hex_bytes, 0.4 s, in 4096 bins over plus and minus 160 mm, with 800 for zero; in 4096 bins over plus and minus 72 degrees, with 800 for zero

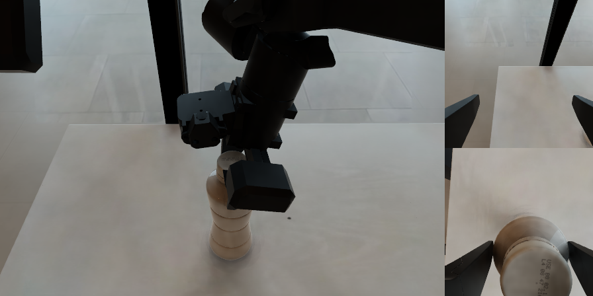R 9 343 292, -27 96 -6, -12 3 99, 62. L -222 153 288, 0 62 78, 100 1 0, 86. Camera 491, 0 70 72, 100 0 0

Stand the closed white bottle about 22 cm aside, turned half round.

8148057567F67FF83FC1A800800800800800800000
